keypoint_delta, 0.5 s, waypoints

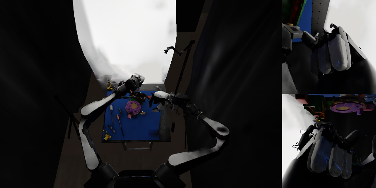R 73 1039 534, -83 19 -52, 52 -6 -85, 20, tips 47 97 65, 49 51 71, 27 75 4, 40 74 -11, 54 71 -26. L -27 1054 691, 38 88 -28, 36 14 92, 21, tips 30 -98 70, 28 -53 73, 13 -73 13, 26 -76 -3, 41 -77 -15. Camera 1206, 0 85 53, 100 0 0

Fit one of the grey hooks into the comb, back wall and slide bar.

R500500500497500505503500495t500500500i500500500 L498509500486500485502506523t500500500i500500500m500500500
